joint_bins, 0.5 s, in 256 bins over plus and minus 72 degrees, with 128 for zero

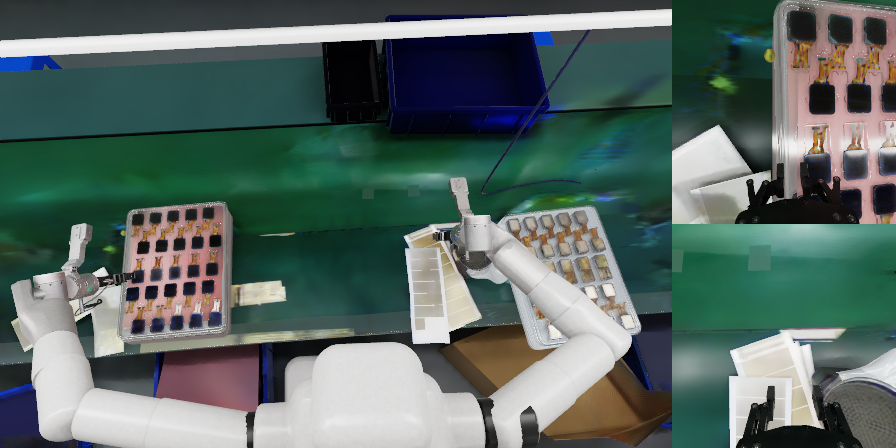R joints 60 60 -70 -99 130 46 -60, 472 -287 102, 34 1 -94, 1 -100 -1, 43. L joints 73 102 -41 -53 -84 40 -42, 405 627 84, 38 -16 -91, 5 -98 19, 18. Camera 48 57 1271, 38 -2 -93, -5 -100 0

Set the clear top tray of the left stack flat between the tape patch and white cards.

128 128 128 128 128 128 128 154 127 130 134 129 124 125 129 65
